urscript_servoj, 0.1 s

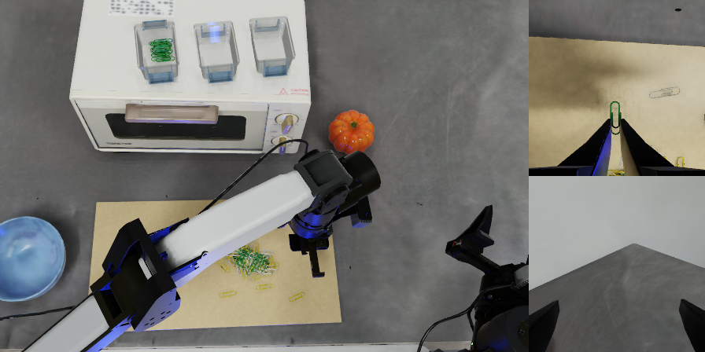R joints -35 2 10 -10 -12 18, 210 -403 197, 91 -40 -7, -41 -86 -30, 88. L joints -61 147 139 -81 1 25, 246 -128 38, -1 -2 -100, -100 -7 1, 6. Camera -5 2 857, 41 -8 -91, -3 -100 7
servoj([-0.6147, 0.0431, 0.1803, -0.1801, -0.2077, 0.3204]) # right
rq_move(0) # right
servoj([-1.0563, 2.5588, 2.4315, -1.4187, 0.0112, 0.4367]) # left
rq_move(236) # left

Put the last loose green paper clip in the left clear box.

servoj([-1.0306, 2.4625, 2.4345, -1.4897, -0.0276, 0.4549]) # left
rq_move(255) # left
